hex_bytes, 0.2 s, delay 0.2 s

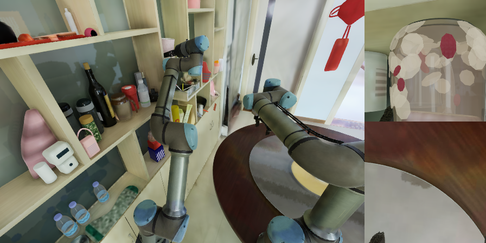R 451 624 787, 0 100 0, -28 0 96, 88. L -110 184 1098, -67 25 70, -72 -1 -69, 79. Camera 977, -5 55 84, 100 9 0

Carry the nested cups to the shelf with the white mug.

8008008008008008000008028048168008008008ED
